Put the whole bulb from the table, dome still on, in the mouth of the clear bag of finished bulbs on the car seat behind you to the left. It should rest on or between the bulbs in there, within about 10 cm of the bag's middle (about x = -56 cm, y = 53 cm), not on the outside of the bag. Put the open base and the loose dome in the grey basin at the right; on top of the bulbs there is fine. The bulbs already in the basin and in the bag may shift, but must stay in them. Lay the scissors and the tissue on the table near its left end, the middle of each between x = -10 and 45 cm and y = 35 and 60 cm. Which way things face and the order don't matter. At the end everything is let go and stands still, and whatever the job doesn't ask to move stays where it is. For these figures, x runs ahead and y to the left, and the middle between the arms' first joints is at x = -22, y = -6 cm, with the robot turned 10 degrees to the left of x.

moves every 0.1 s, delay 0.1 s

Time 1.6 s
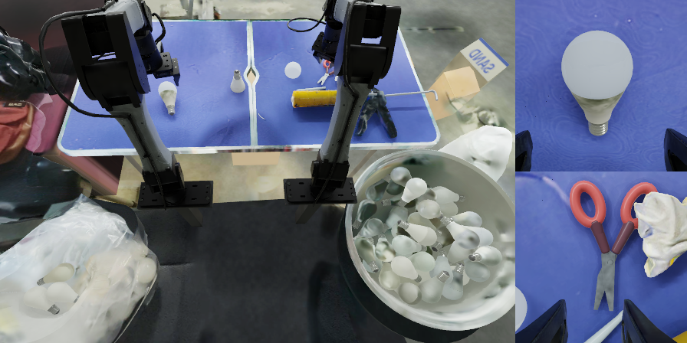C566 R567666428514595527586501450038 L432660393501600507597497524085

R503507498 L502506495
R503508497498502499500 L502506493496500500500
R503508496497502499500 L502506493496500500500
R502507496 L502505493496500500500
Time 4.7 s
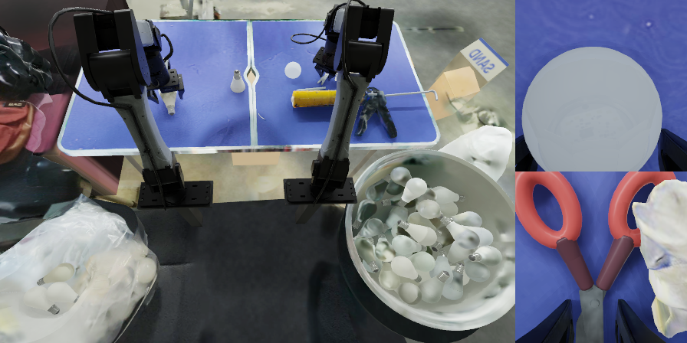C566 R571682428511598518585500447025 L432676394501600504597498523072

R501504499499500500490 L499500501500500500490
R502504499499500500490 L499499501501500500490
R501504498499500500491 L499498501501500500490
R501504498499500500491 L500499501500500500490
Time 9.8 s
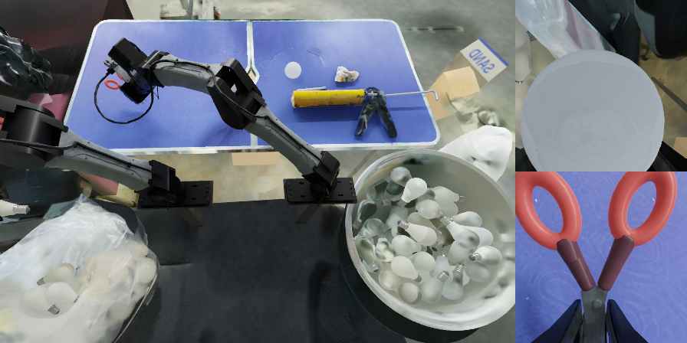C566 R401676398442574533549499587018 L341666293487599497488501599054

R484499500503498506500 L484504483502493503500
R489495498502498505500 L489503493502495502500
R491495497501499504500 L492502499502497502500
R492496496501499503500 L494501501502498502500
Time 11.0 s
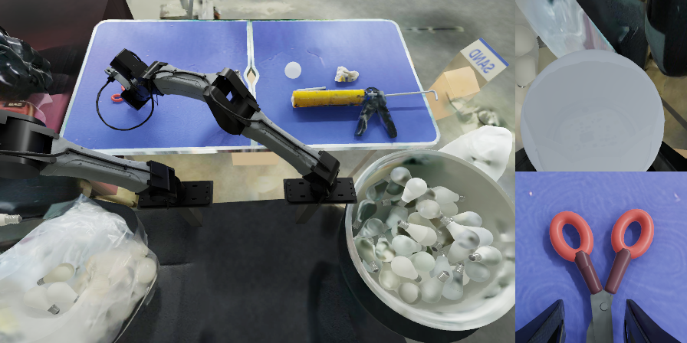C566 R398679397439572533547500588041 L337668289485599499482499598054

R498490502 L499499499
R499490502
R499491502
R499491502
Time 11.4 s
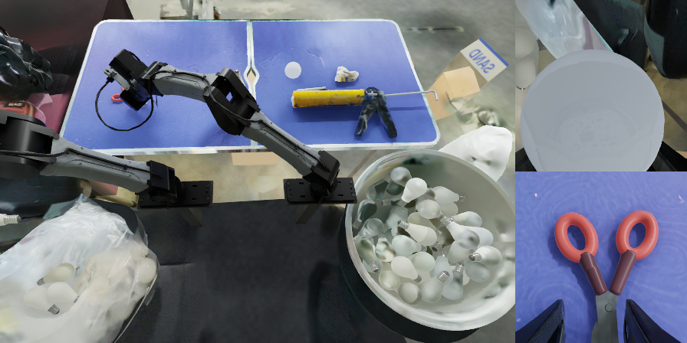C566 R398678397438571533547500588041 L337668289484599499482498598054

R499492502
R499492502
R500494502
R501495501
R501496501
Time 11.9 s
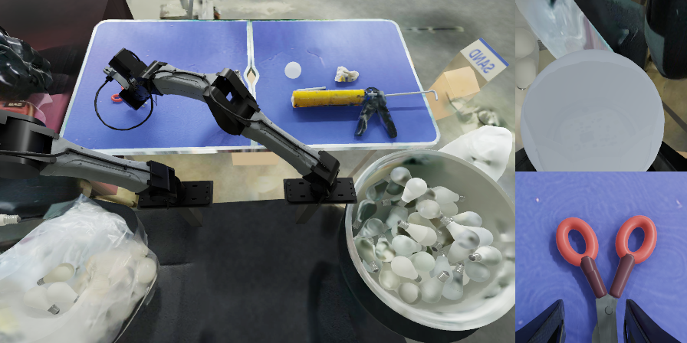C566 R397677397438571534547500588041 L337668289484599499482498598054

R500496501
R500496501
R500496500
R500496500
R500496500
R500496501
R500497500
R501499500
hold
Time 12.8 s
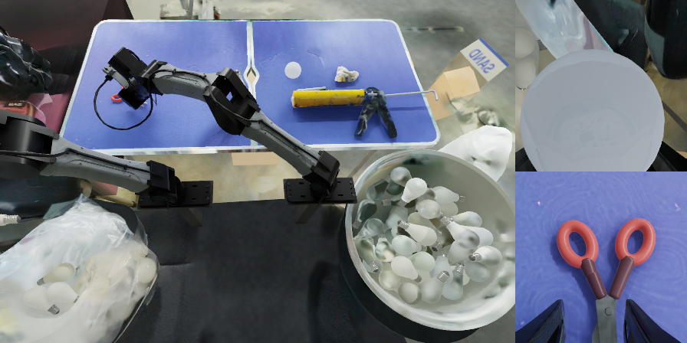C566 R397676397438570534547500588041 L337668289484599499482498598054

hold
R501502500
R501506499
R501507499
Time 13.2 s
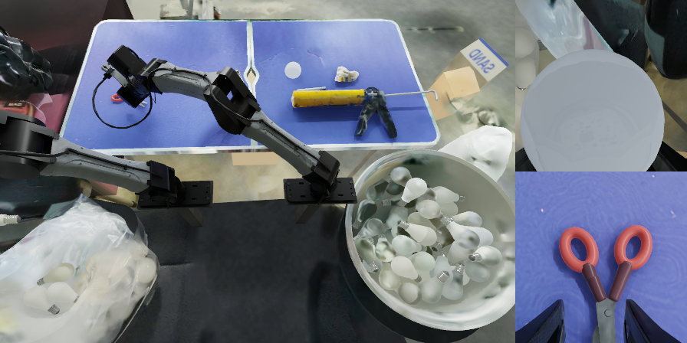C566 R397675397437570534547500588041 L337668289484599499482498598054

R501507499
R506499498499504499500 L501504492
R510490496499508499500 L501509485500501498500
R524472495498517500500 L503520468500502497500
R532450496499524502500 L503531456501504495500
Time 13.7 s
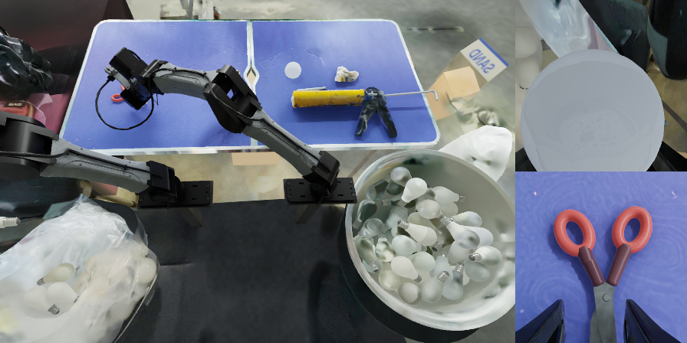C566 R403675395444574536554500584041 L338670283485599498481499598054

R546441501500530504540 L503543446501506494500
R554441508501534505540 L502548442502508494500
R567461516500537503527 L502552446502510495500
R572480521499539501507 L500554451502511495500
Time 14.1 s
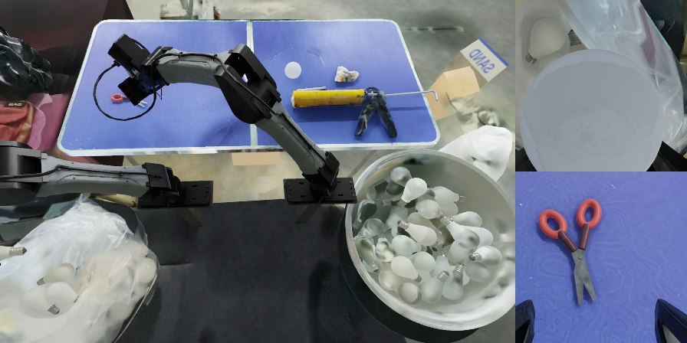C566 R417657394451572549573503568083 L340682265492600499482499598054

R578497526498539499500 L499562464502510497500
R583504531497540498500 L497570474502508498500
R586505531497540498500 L498576489502507499500
R585502529498540499500 L495578497501505501500
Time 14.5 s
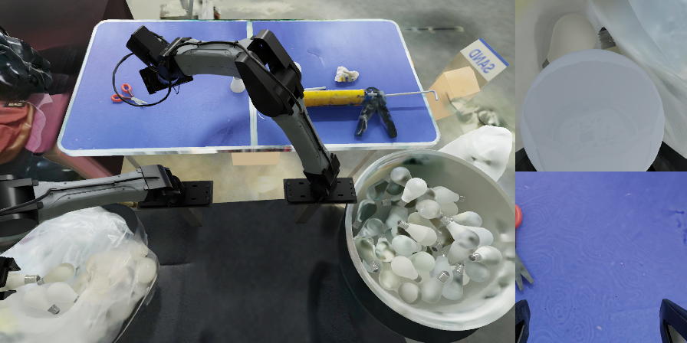C566 R441656401472575560593504538086 L341703253496600501487499599054

R584500526499539499500 L493568501500504502500
R584501523498539498500 L493558503500503503500
R586502522498538497500 L495544504501502502500
R587504520497538496500 L496534504
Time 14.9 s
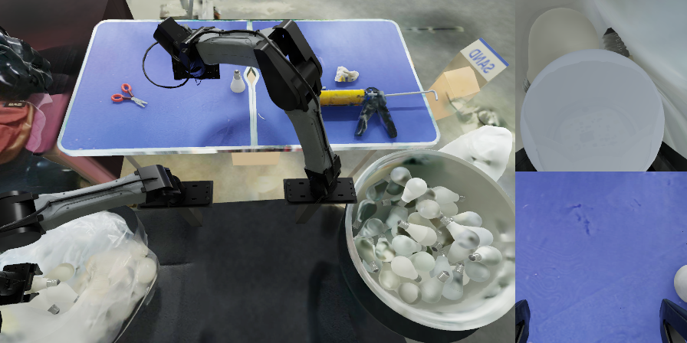C566 R465654410494576565600506501086 L341721252495600500488499599054

R589505517497538496500 L496522504
R589504515497538497500 L495513504
R589504513497537497500 L495508504
R589503512496537497500 L496507504
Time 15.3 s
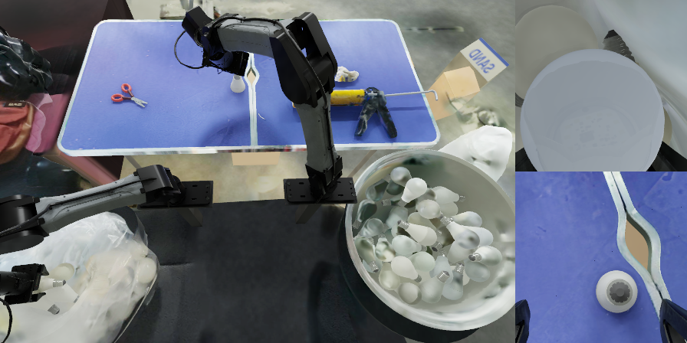C566 R491655416517579560593507465086 L340724252495600500488499599054

R588502510496537497500 L498507505502502500520
R587502508496536496500 L499508506502502500520
R585500508496536496500 L501508506502502499513
R583498509496535497500 L503508506
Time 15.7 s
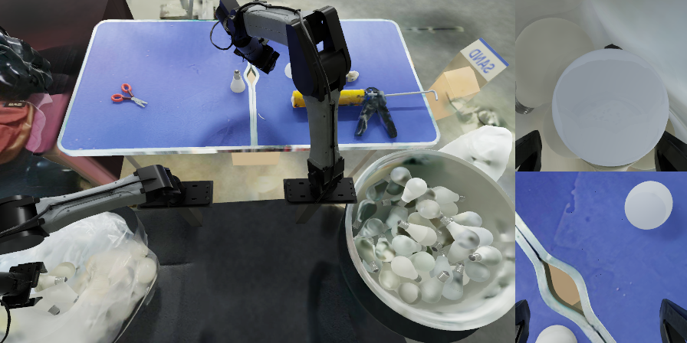C566 R517655421535581547574507433086 L340725252493600501489499599073

R583500509496535496500 L502506505
R583507507493535496500 L501502503
R582516504490535495500 L499488502500499501500
R581519502489534496500 L499478501499498502500
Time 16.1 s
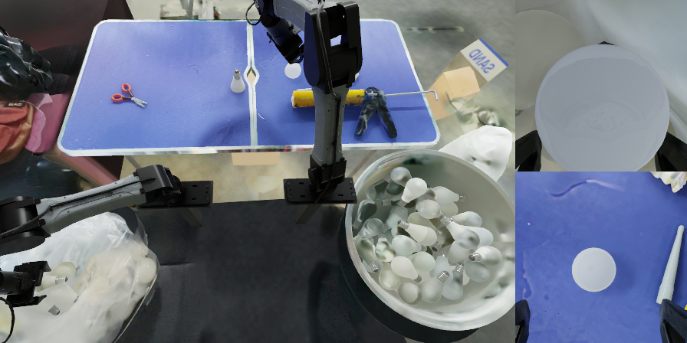C566 R543652427547582532544510411086 L340727253494600502490498599073

R580524500489534496500 L499454500499494505500
R579527498488534497500 L497430499498491508500
R571536497489525497500 L491403495496489513500
R564544495489516497500 L488391493494487515500
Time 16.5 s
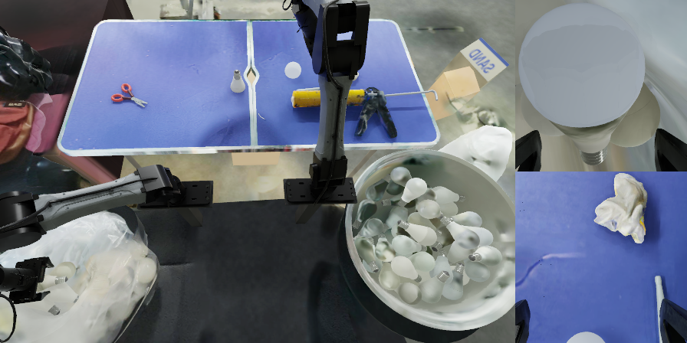C566 R571657431554584511509507401086 L342712255491600501484497599073

R546543491489507497500 L504402500495487514500
R530540495491502498500 L522420509497486511500
R515532496492499498500 L532451514499488507500
R506526496492498498500 L527471511499490506500
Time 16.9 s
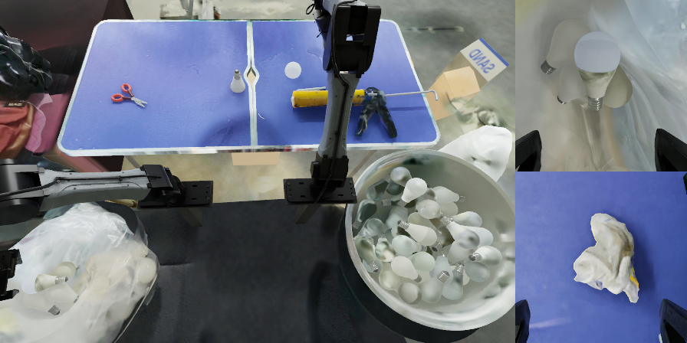C566 R581663431555584506502506400086 L348691259483599498476498597073

R502521494492498498500 L513483503498493506500
R502520492491498498500 L503487498498495505500
R502520491491498498500 L497486494497496506500
R502520490490498498500 L495484493497497506500
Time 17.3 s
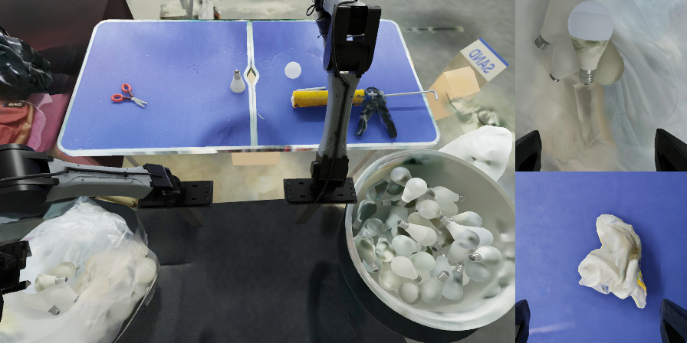C566 R581664432555584507503506400086 L351690261482598498473497596073

R502518491491499498500 L497485494497497505500
R502511493494499498500 L498485495498497504500
R502502495496500498500 L498486496498497504500
R502496497 L498490496498498503500
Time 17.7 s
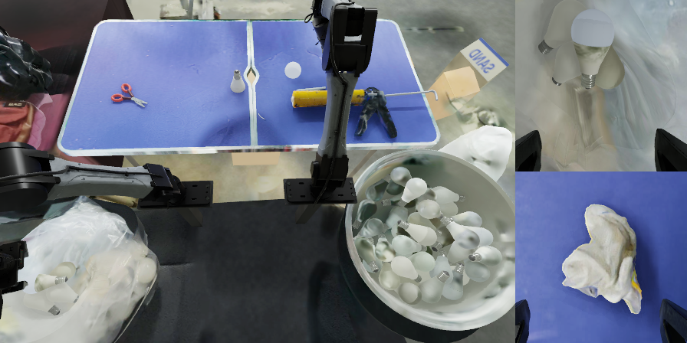C566 R581670430555584501504499400086 L350688260479598496471498596073

R502495499 L500496498
R501496501 L501501499
R501496503 L502503500
R500496503 L502503500
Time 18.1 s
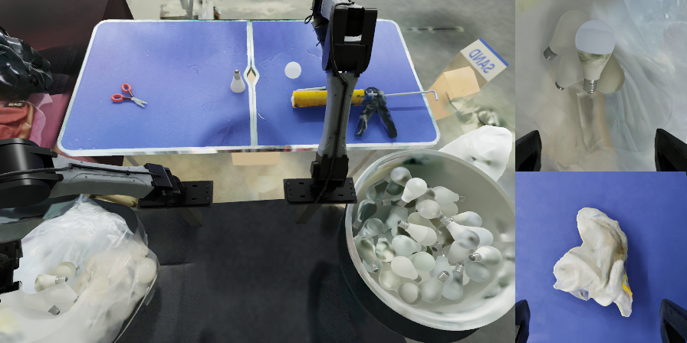C566 R582669429556583500504497400086 L350686260477597495470498596073

R500498503 L502502500
L502502499
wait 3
R505507501
R510515501
R517524501
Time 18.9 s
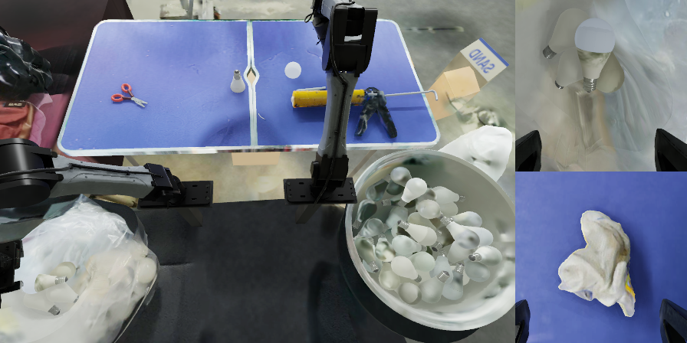C566 R582669430556583502504499400086 L350686260478597495470498595073

R522534499
R522534499
R518531501
R509521503
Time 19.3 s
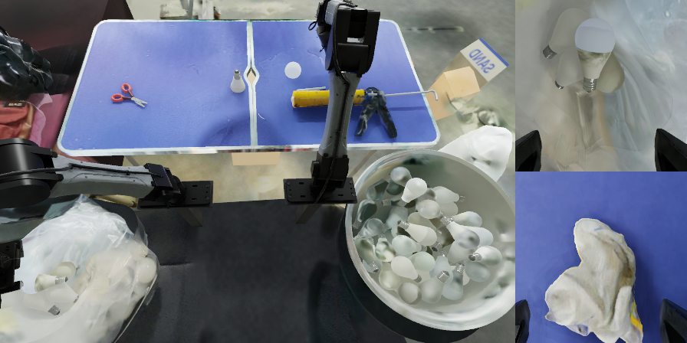C566 R588677429556583500503497400086 L350686260478597495470498595073

R504515503
R502511501
R502511499
R502511497
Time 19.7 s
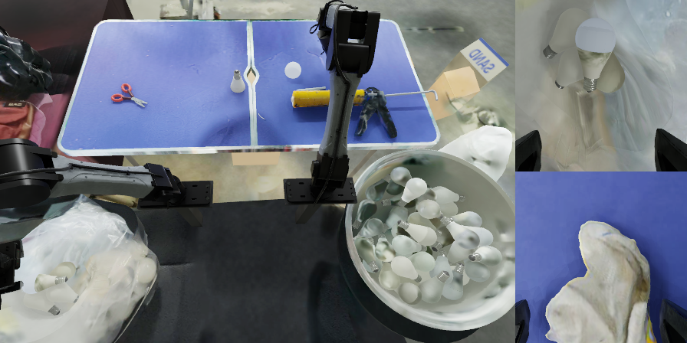C566 R588679430556583502504499400086 L350686260478597495470498595073

R502510497
R502509497499500501495
R502509497499500501495
R502508496499499501493
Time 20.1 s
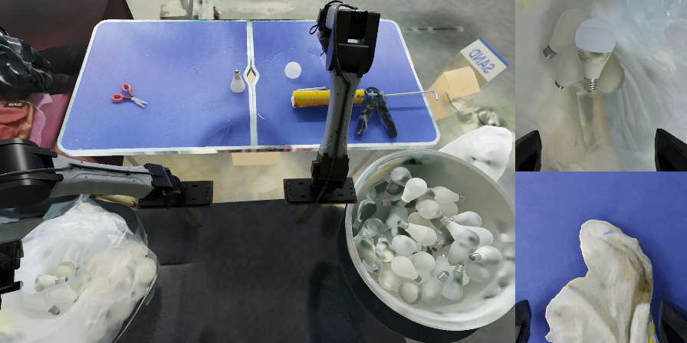C566 R588680430556583502504499400082 L350686260478597495470498595073

R502507497499500501493
R502504498500500501493
R501504497499500501493
R500504496499500501493
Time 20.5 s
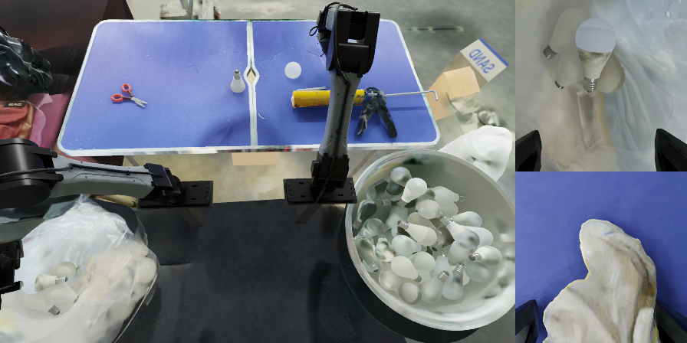C566 R589681431557582503505500400072 L350686260478597495470498595073

R500504495498500501493
R500503495498500502493
R499503495498500502493
R499503495498500502493
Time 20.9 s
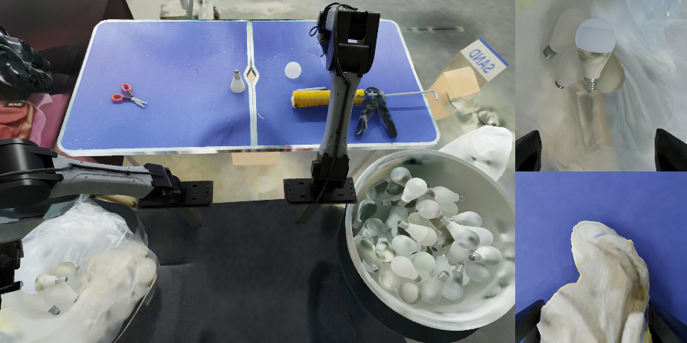C566 R589681431557582503505500400062 L350686260478597495470498595073

R498503495498500503493
R498503495498500503493
R498503495498500503493
R498503495498500502493
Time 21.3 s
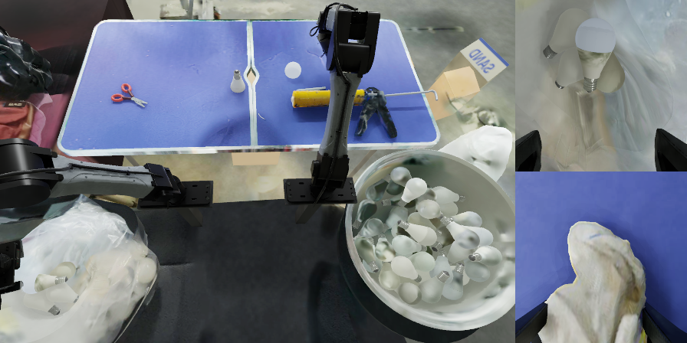C566 R590681431557582503505501400053 L350686260478597495470498595073

R497503495498500502493
R497503495498500502493
R497503495498500502495
R497503495498500502495
